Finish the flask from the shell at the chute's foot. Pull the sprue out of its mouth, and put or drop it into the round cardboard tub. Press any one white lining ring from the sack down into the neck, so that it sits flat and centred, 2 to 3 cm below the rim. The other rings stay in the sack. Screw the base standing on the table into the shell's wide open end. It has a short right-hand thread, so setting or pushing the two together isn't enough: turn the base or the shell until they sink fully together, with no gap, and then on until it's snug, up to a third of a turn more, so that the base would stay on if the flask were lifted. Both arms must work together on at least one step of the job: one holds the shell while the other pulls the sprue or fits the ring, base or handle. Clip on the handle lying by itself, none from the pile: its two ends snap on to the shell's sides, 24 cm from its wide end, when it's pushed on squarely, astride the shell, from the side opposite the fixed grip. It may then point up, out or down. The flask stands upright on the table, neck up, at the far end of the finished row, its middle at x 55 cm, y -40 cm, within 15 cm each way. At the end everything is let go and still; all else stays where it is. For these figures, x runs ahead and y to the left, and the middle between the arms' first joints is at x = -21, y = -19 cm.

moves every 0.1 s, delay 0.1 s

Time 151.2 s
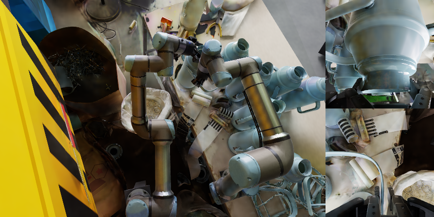C575 R576740346509599487416500445023 L580717386584552519478501597083

L500497500
hold
hold
hold
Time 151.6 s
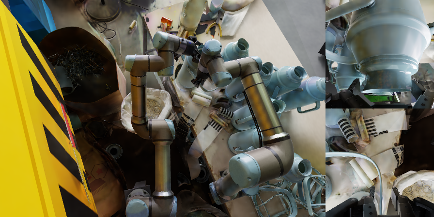C575 R576740346509599487416500445031 L580717386584551518478501598087

R505479492
R516440476
R520424469
R514450479
R504485493
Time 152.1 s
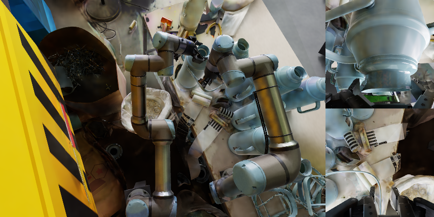C575 R581722339509599487416500445031 L580716386584551518478501598087

hold
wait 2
L485492498
L453472493
L425454485
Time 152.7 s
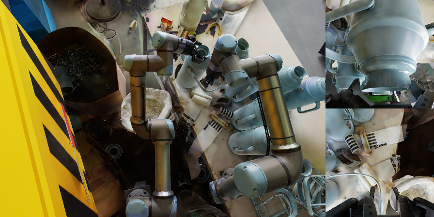C575 R581720338509599487416500445031 L576715386584551518478501598087

L432456484
L464477490
L491495497
hold
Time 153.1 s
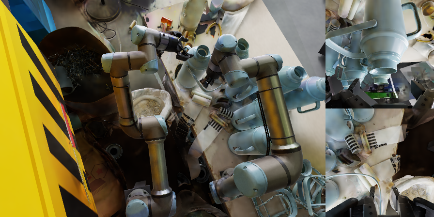C575 R581720338509599487416500445031 L557702381584551518478501598087

hold
hold
hold
hold
hold
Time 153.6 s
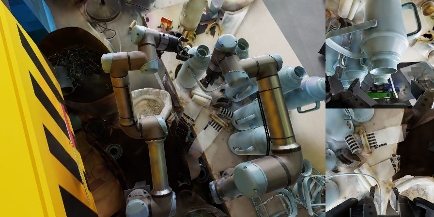C575 R581720338509599487416500445031 L557702381584551518478500598087

hold
hold
hold
hold
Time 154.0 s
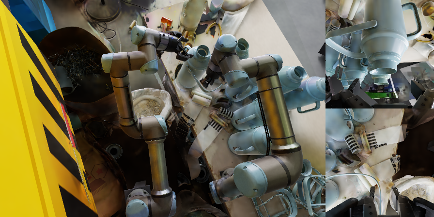C575 R581720338509599487416500445031 L557702381584551518478501598087

hold
hold
hold
hold
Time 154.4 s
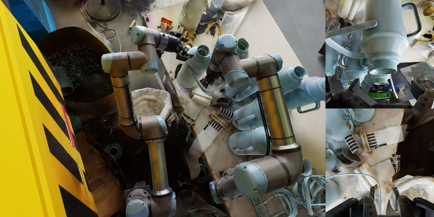C575 R581720338509599487416500445031 L557702381584551518478501598087

hold
hold
hold
hold
